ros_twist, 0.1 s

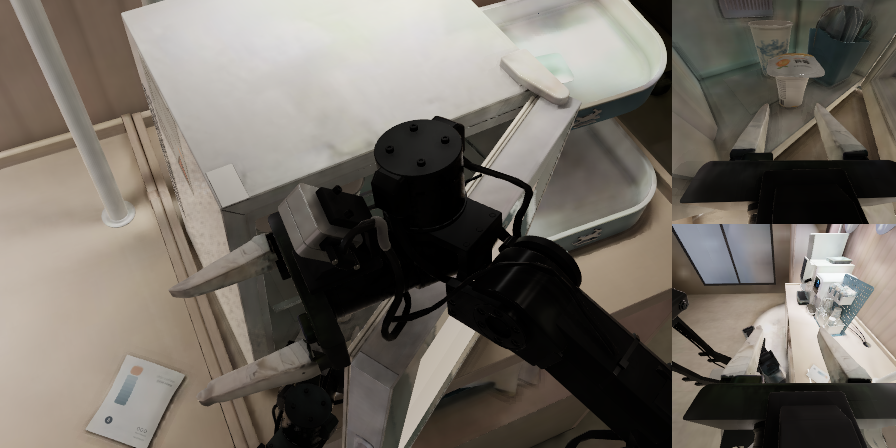R 229 -52 511, 6 99 -13, 100 -6 0, 73. L 395 -231 66, 78 -60 -16, -61 -79 1, 63. Camera -7 -48 956, 52 -25 -82, -42 -91 1

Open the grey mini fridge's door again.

right_twist: {linear: {x: 0.000, y: 0.000, z: 0.000}, angular: {x: 0.00, y: 0.00, z: 0.00}}
right_gripper: {position: 0.074}
left_twist: {linear: {x: -0.039, y: 0.020, z: 0.039}, angular: {x: -0.01, y: 0.01, z: -0.07}}
left_gripper: {position: 0.064}
